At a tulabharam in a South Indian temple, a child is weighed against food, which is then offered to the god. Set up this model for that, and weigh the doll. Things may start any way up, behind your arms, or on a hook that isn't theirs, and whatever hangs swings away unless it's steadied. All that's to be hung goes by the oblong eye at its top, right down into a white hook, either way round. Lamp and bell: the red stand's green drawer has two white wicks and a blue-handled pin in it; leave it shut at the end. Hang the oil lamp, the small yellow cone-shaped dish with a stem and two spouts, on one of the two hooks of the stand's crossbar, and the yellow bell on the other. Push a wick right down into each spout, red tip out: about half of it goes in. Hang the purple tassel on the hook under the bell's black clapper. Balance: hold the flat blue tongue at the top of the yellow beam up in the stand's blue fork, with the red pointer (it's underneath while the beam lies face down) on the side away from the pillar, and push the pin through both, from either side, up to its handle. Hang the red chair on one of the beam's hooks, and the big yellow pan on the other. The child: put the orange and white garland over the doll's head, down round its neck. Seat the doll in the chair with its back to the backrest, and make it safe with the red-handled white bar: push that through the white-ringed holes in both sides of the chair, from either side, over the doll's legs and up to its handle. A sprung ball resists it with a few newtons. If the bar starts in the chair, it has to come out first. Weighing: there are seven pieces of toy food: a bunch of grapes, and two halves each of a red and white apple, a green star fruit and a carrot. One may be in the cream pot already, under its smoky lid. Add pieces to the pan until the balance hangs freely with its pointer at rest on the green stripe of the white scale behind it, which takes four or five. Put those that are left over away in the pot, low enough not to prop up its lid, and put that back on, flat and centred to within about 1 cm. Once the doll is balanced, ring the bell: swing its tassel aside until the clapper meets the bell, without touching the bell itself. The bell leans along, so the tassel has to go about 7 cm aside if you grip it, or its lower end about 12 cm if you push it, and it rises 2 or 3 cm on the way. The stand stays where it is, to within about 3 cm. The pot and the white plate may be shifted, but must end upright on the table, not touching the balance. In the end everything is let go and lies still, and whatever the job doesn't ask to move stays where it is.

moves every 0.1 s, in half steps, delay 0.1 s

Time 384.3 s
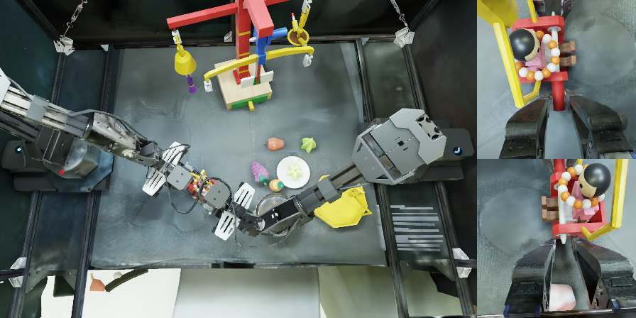C573 R485703280438571534550502587017 L464701293540589478447503415013

L512498492
L508498494
L510498493
L508500494
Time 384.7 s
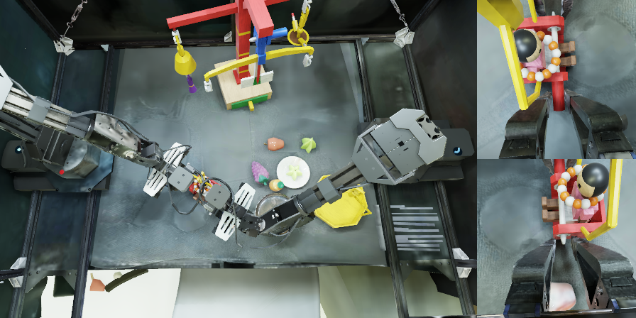C573 R485703279439571534550502587017 L465701293540589478447502415013

L510498493
R497496502 L507498495
R497496502 L508498494
L508498494
R496496505 L507498495
R498498504 L507498495
R498498504 L507498495
R495496503 L505498497
R498498504 L507498495
R496498505 L507496495
R497498502 L507498495
R495496503 L507498495
R496498505 L507496495
L507498495
R498498504 L507496495
R497498502 L507496495
R497496502 L507498495
R498498504 L507498495
R498498504 L507496495501500497518
R498498504 L507496495501500497518
R498498504 L505498497501500497515
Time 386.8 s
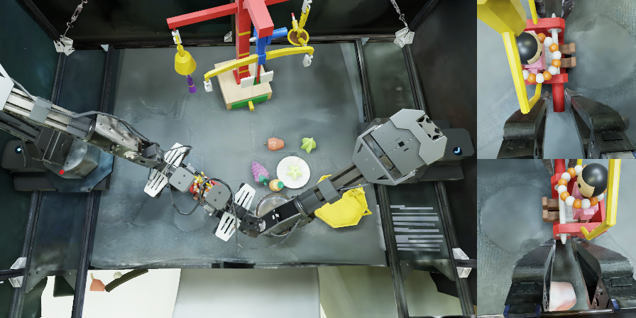C573 R485703279438571534550501587017 L466701292542588478448503415027

R499500503 L496504501
L494504499
L494504499
L494504499
L494504499
L496504501
L496504501
L496502501
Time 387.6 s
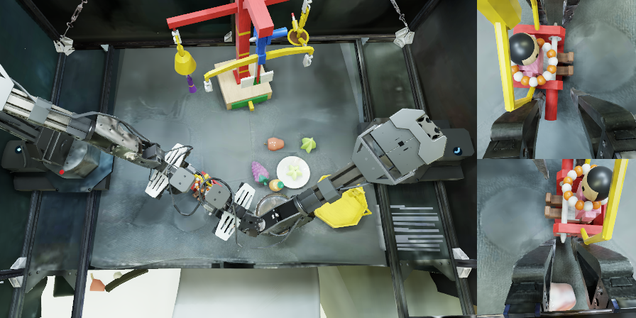C573 R485703279438571534550502587017 L466701292542588478447504415030

L497502499
L497502499
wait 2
R512494492 L487490506
R522488483 L477478513
R540478470 L458462517497500499500
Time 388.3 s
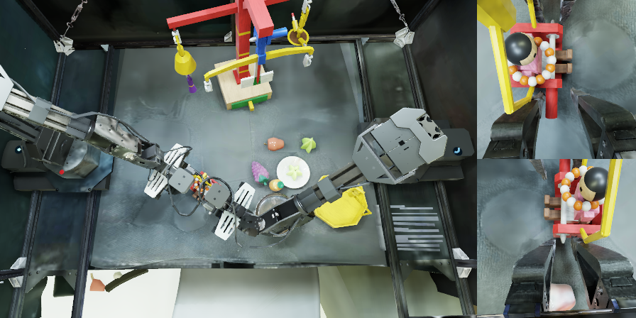C573 R485701280438571535551502586017 L464700292540589478446503416030

R560472457 L449452521
R569460445501494497500 L459452528499492491500
R572454446501494497500 L474458530501486487500
R557466459501494497500 L488470525501486487500
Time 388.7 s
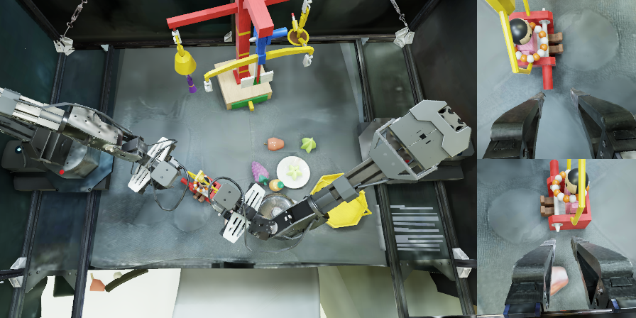C573 R493693276438570535552503585017 L457693295544587478448504414030

R555470467502494496500 L511474541506482481500
R559472469502494496500 L531474559512476472500
R559470469502494496500 L545466566512476465500
R557476466502494496500 L549462561512480460500
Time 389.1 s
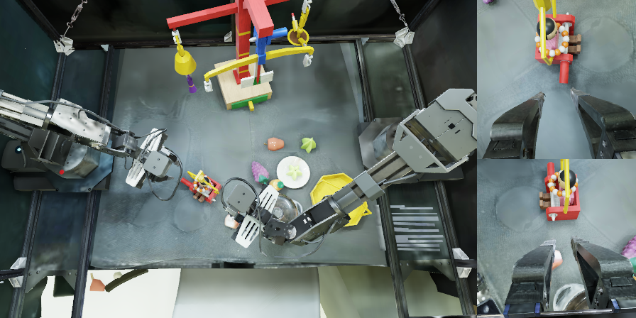C573 R500684274438570535552504585017 L460688302558580487460514409030

R541492472502494496500 L547454548507484457506
R527504476502494496500 L547448533503492454506
R519514482503494493500 L541444513497500453500
R516516482504494495500 L536442500490502456500
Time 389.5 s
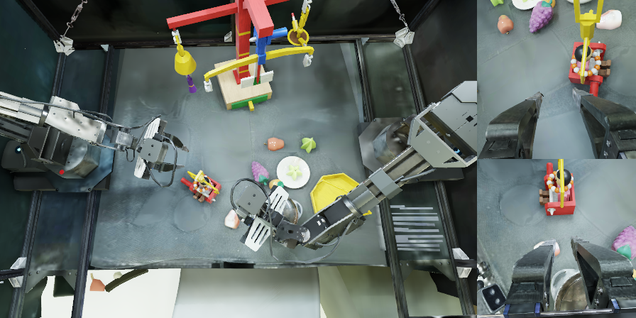C573 R503681273438570535552504585017 L468680307577563491470523408035

R516516482502496496500 L525446480481508462500
R514516481502496496500 L516450467479516466500
R512514482 L501462456478524474500
R509514492 L492468450475528478500
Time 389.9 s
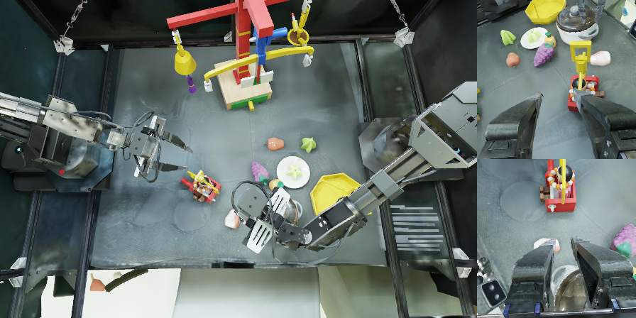C573 R504682272438570534550503586017 L471672300587544476466517407035

R507514495 L482484449475530488500
R504512499 L478494454478530493500
R502508499 L481502469482522498500
R502504499 L487512487480518499500
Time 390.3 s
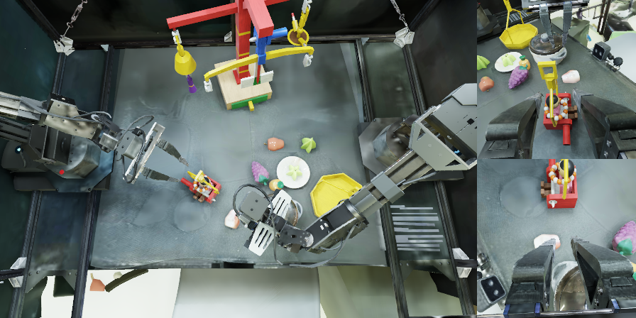C573 R505683271438571534550502587017 L468669291583534455450507413035

L492518498476516497500
L499516513482508498500
L504510519491500497500
L506508520
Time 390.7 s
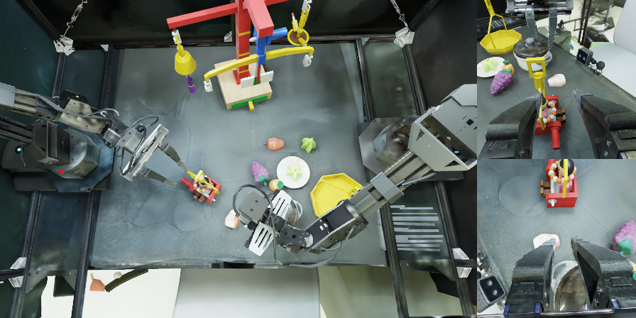C573 R505683271438571534550502587017 L467672291579528446444499417035

L506506520501496497500
L507506522501494497500
L510504522501494497500
L510504522499492498500
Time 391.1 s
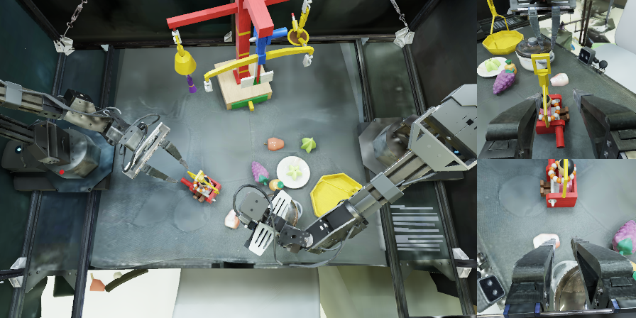C573 R505683271438571534550502587017 L468673292580527446444500417035

L509502520499494498500
L506502515
L507500514
L505498511
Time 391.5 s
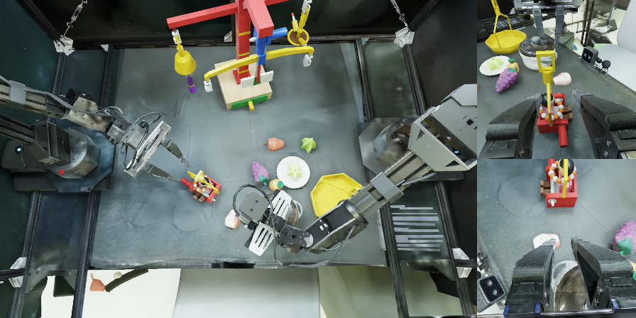C573 R505683271438571534550502587017 L468673293581527447445500416035

L505498511
L506498513
L506498508
L505498504
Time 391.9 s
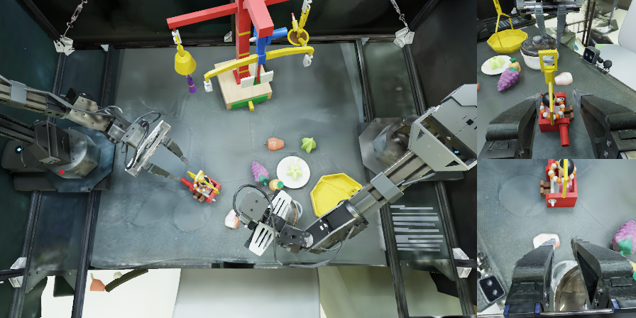C573 R505683271438571534550502587017 L469673294581526448446500416035

L502498503
hold
hold
hold
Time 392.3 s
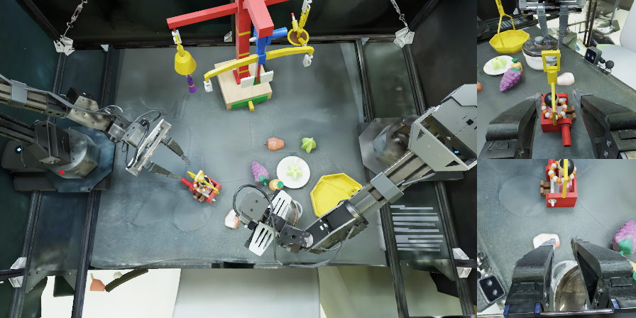C573 R505683271438571534550502587017 L469673295582526449447500415035

hold
L510502493
L521506488498502501500
L533510480498504501500
L534512479
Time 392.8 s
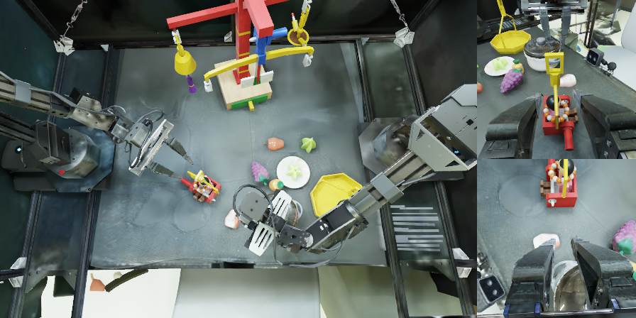C573 R505683271438571534550502587017 L472674294582526448446499416035

L528512481498504501500
L523508484
L519508485
L517506486
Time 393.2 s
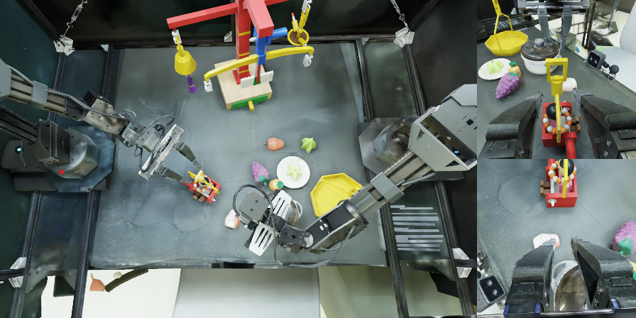C573 R505683271438571534550502587017 L477675292581526447446498416035

L514506485
L509504489
L508504487
L509504489
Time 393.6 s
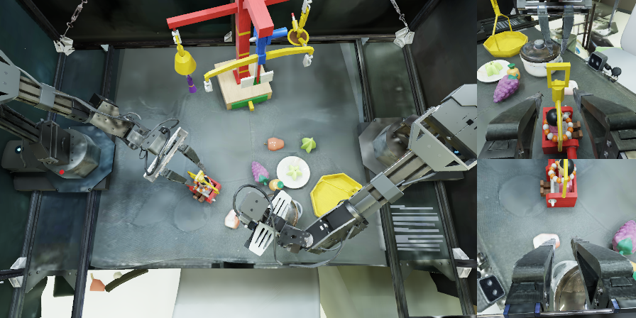C573 R505683271438571534550502587017 L479676291581526447446498416035

L510504486
L505504489
L502502492
L498500494
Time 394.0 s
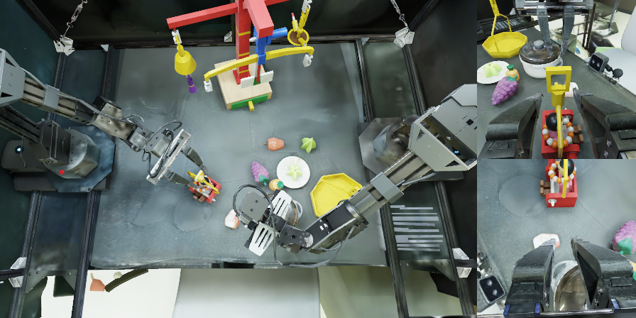C573 R505683271438571534550502587017 L481677289581526447446498416035

L499500496
L498500494502502499465
L498500494502502499465
L499498496500502500478
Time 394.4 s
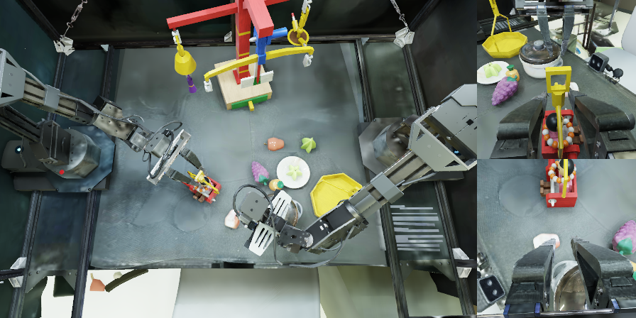C573 R505683271438571534550502587017 L481677289581526447446498416014

L499500498500502500487
L501498497500502500487
L499500498500500500487
hold
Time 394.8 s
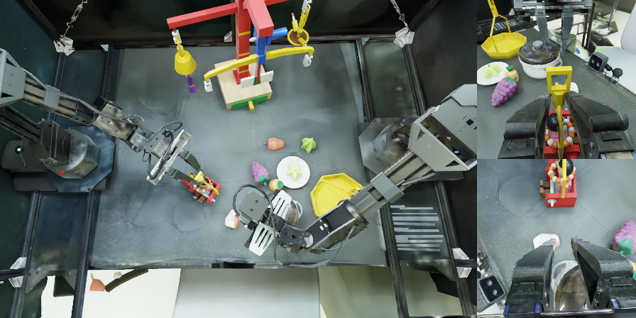C573 R505683271438571534550502587017 L481676289581526447445499416014

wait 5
L499480498
L499464496500502500490
L501440509499496498490
L509424528501488494490
L508436555502474492490
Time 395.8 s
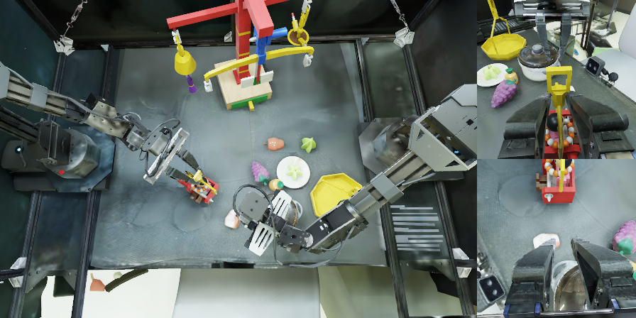C573 R505683271438571534550502587017 L480670289581526448447497415014

L510454578500464490490
L505476567498468494490
L500488570498466497490
L497490577499464496490
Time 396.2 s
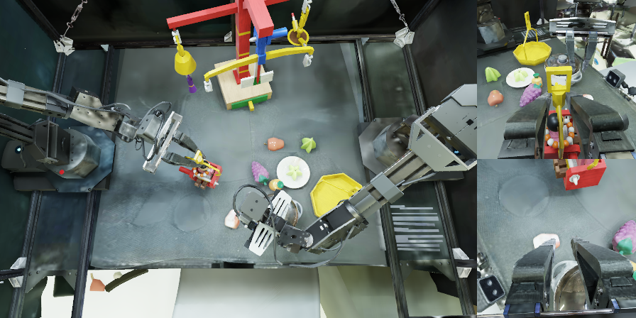C573 R505683271438571534550502587017 L482664300590522464463498407014

L497492567499470496490
L499490573499468496490
L501486579501464494490
L501486569501470494490
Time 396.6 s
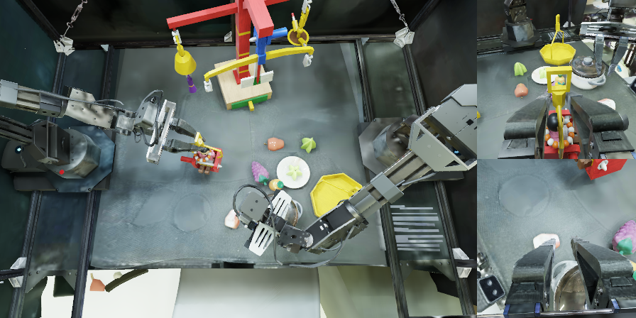C573 R505683271438571534550502587017 L482662312596520482482499402014

L501484572501468494490
L501482577501466494490
L500482570501468494490
L499482566499472496490
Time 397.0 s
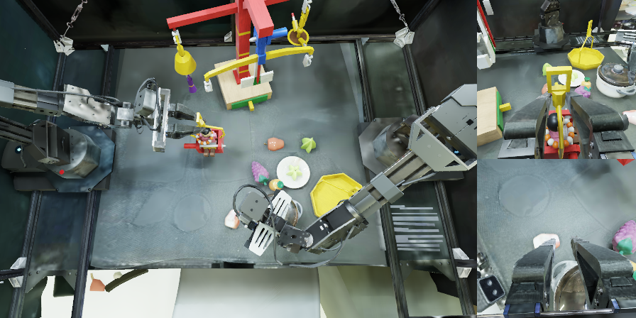C573 R505683271438571534550502587017 L482660324599517500500500400014

L501480558499476496490
L501478550501478494490
L503478544503482493490
L503482529501488494490
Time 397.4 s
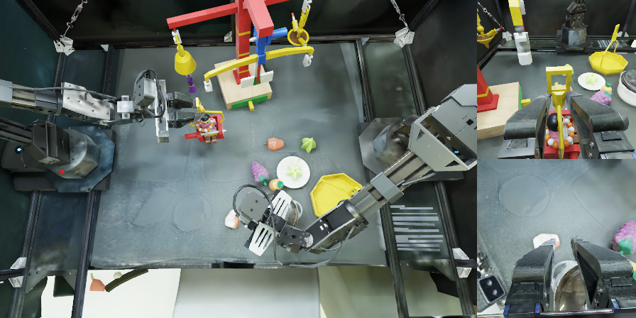C573 R505683271438571534550502587017 L482659332598516513513499401014

L505482525502490496490
L504482524502490496490
L502482525502490496490
L503482522502492496490
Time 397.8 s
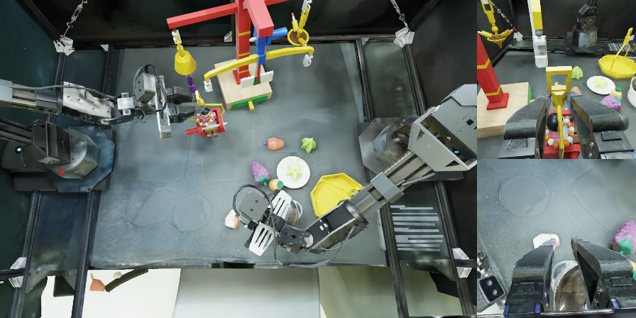C573 R505683271438571534550502587017 L482658335597515518519498402014

L503482522502492496490
L504480524504492495490
L504482519504494495490
L505482514504496495490
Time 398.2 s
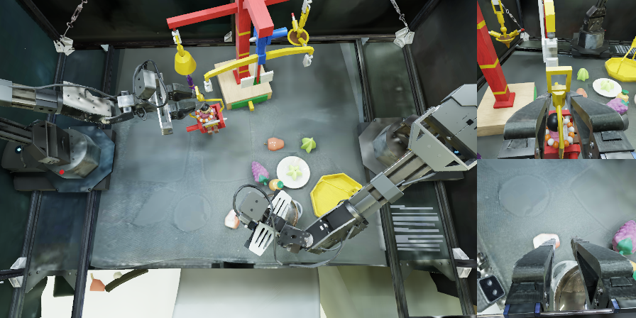C573 R505683271438571534550502587017 L482657338596515522522498403014

L504486509
L504488509
L506488505
L506486505
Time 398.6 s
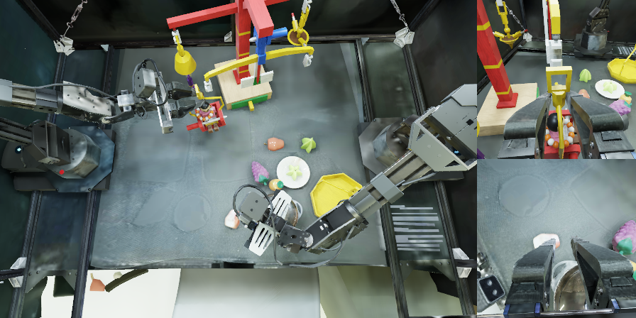C573 R505683271438571534550502587017 L482656339596514523524499403014

L503492505
L501496504
L501496502
hold
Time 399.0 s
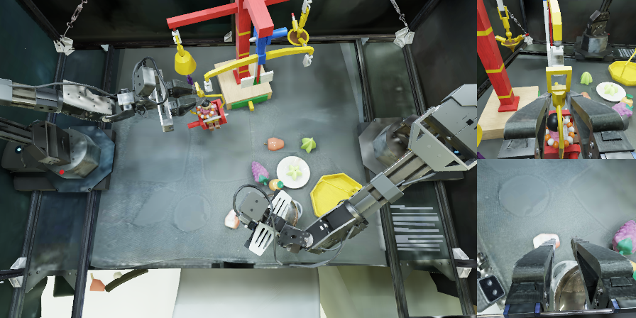C573 R505683271438571534550502587017 L482655339596513524524499403014

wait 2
L506500498
L511500498501500502490
L513502498502500503490
L513504498
L509506496
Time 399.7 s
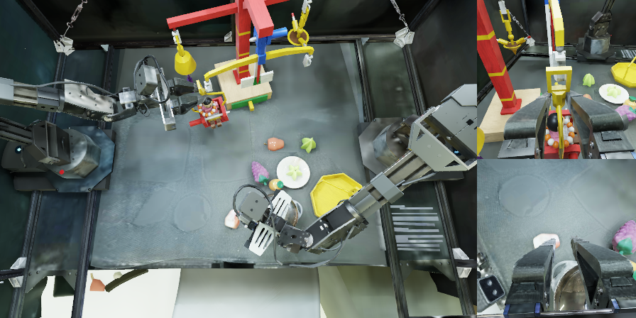C573 R505683271438571534550502587017 L484654340596513525525501403014

L505506497
L503506493
L501504494
L502504496
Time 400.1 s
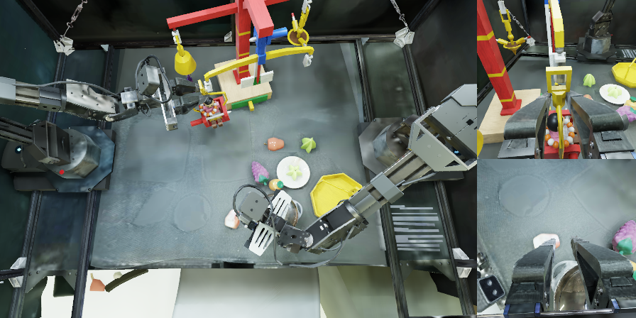C573 R505683271438571534550502587017 L484655340596513525525501403014

L502504496
L501504494
hold
hold
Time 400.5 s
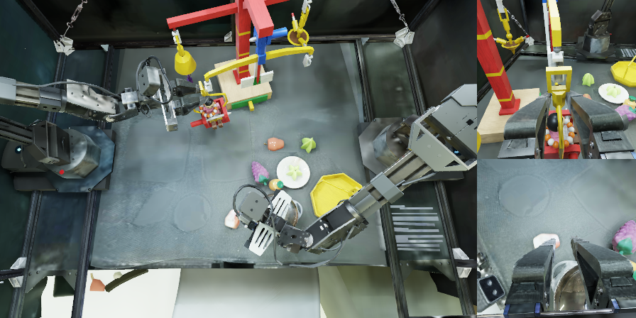C573 R505683271438571534550502587017 L484655340596513524524501403014

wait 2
L502502503503498501490
L505504507506498501490
L505502507
L503498505
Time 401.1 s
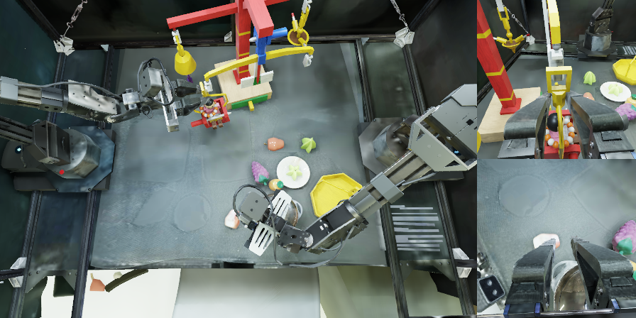C573 R505683271438571534550502587017 L485656340596514525525503403014

L503498505
L502496503
L505496504
L509498503
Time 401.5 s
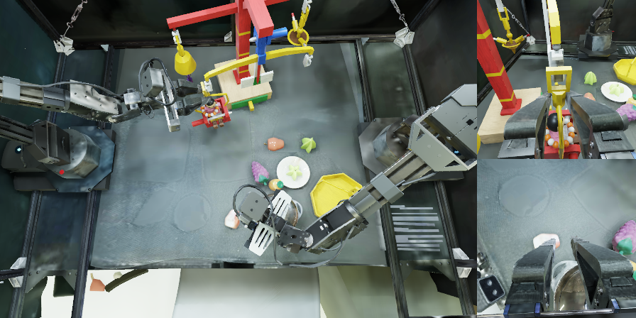C573 R505683271438571534550502587017 L485656340596514525525503403014

L512498507
L514498507
L514498507
L512496507
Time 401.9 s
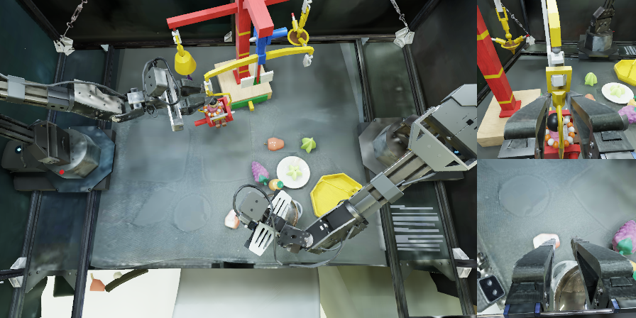C573 R505683271438571534550502587017 L488656341596514525525503403014

L506496505
L502494506
L501496504
L501498504
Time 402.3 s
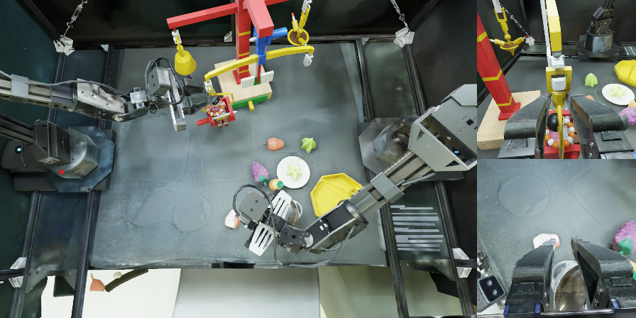C573 R505683271438571534550502587017 L489656341596514525525503403014

L501500504
L501504504
L501506504
L499508506
L499508503
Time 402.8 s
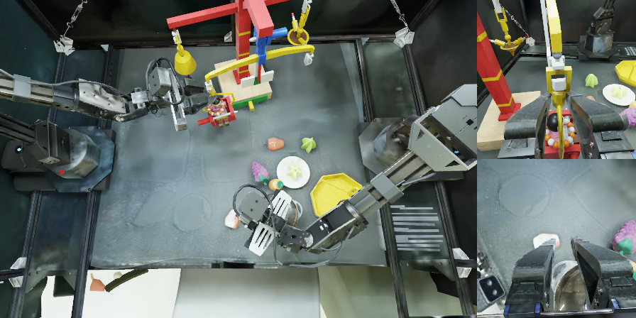C573 R505683271438571534550502587017 L489657341596513525525504403014

L499510503
L498512501
L498512501
L494510499498500504490
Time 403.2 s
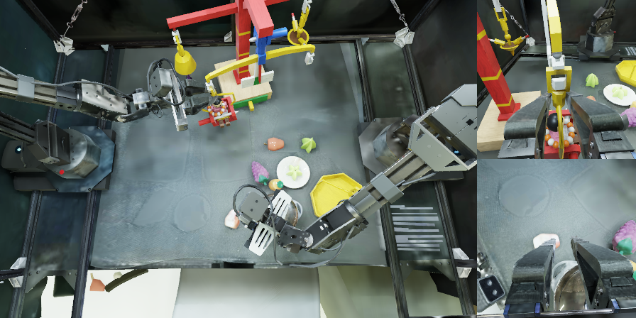C573 R505683271438571534550502587017 L490658341596513525525504403014

L491510497494500509490
L488508493493500512490
L488500496493500512490
L489494495494500509490
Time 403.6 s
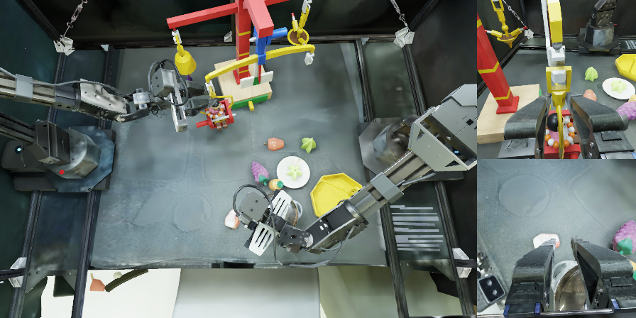C573 R505683271438571534550502587017 L488660341595520525525502403014

L491492494494500509490
L495490496496500505490
L498492497
L499490498
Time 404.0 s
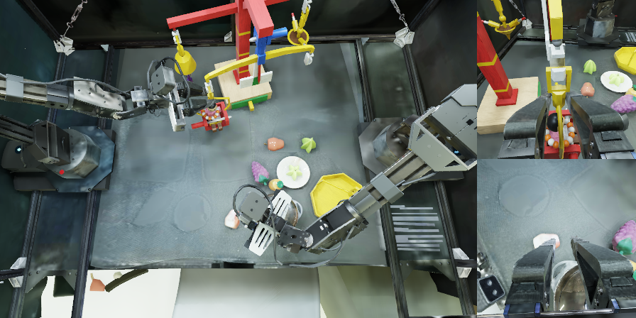C573 R505683271438571534550502587017 L487660340594526524525501403014

L499490498
L499490498
L500494500
hold
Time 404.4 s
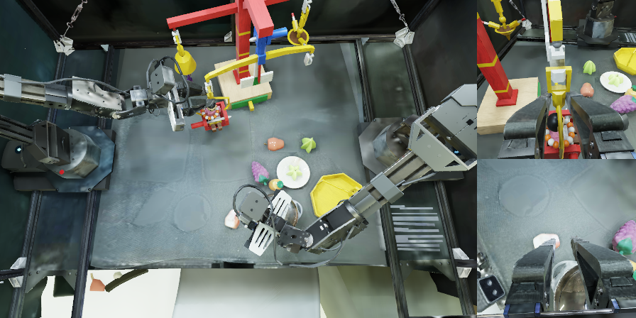C573 R505683271438571534550502587017 L487659340594525524524501403014

L500500500
L503502501
L501504502
L503508501
L503516501
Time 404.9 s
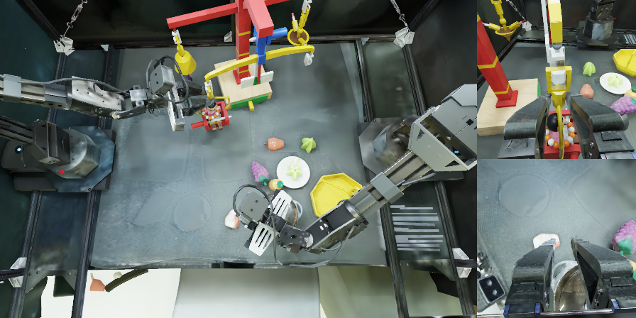C573 R505683271438571534550502587017 L487659340594524524524501403014

L504520502
L504526502
L506528501
L503524501
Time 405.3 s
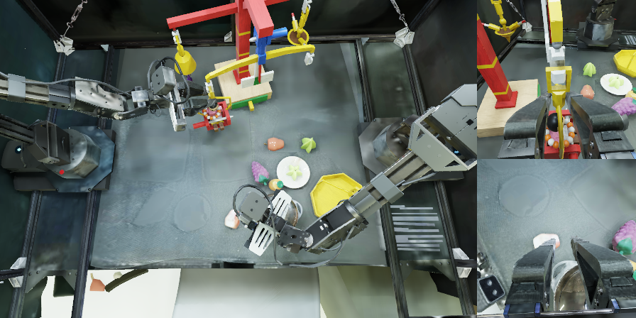C573 R505683271438571534550502587017 L488660341594523524524501403014

L500518500
L499514498
L498514501
L500522500
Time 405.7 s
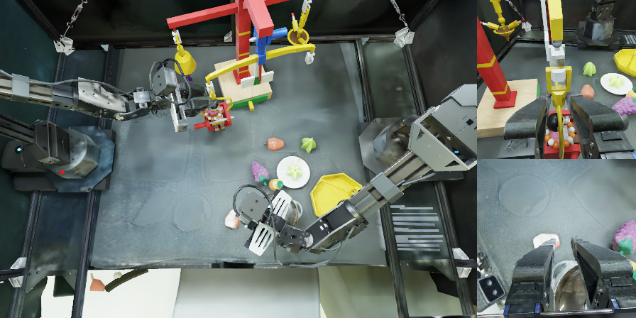C573 R505683271438571534550502587017 L488661341594523524524501403014

L504524502
L504528502
L506526501
L504516502
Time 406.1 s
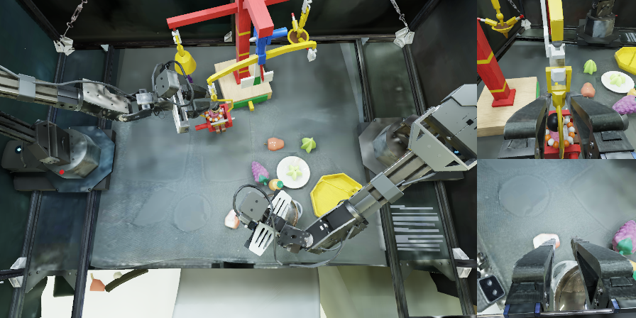C573 R505683271438571534550502587017 L489664341594524524524501403014

L501512502
L498510501
L501508502
L504514502
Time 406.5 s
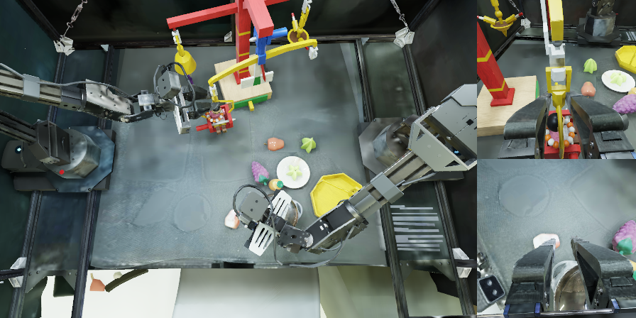C573 R505683271438571534550502587017 L490665341594524524524501403014

L508518504
L507512503
L506510505
L510510508
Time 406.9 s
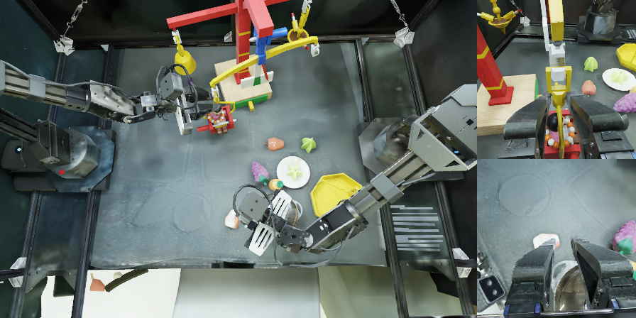C573 R505683271438571534550502587017 L491667341594525524524501403014

L507510507
L506506505
L508504504
L508506504
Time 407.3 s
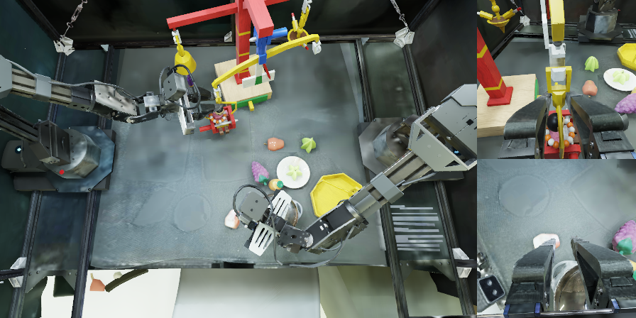C573 R505683271438571534550502587017 L492668342594525524524501403014

L505508504
L503506505
L501502504
hold
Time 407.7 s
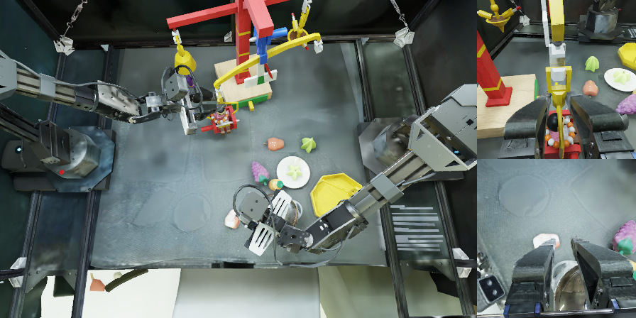C573 R505683271438571534550502587017 L493669342594525523524501403014

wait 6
L499502498498498501519
L501502497500498500519
L501502497500500500516
L501502494
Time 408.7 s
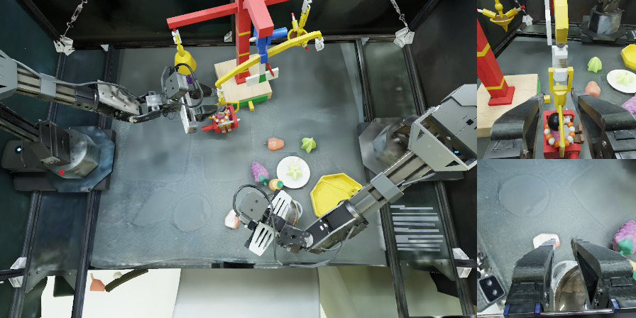C573 R505683271438571534550502587017 L492669343594524525526500403031

L499502496
hold
hold
hold
